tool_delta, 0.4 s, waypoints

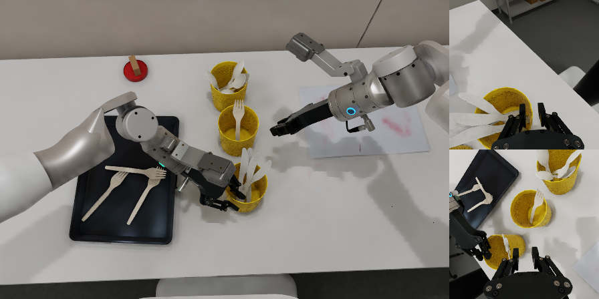R 110 671 320, -60 80 7, 61 40 68, 22. L 23 745 188, 72 57 -40, -50 2 -87, 21. Camera 852, 0 93 38, 100 0 0

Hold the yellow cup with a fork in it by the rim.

R519513516471517507501 L534498461501497499501
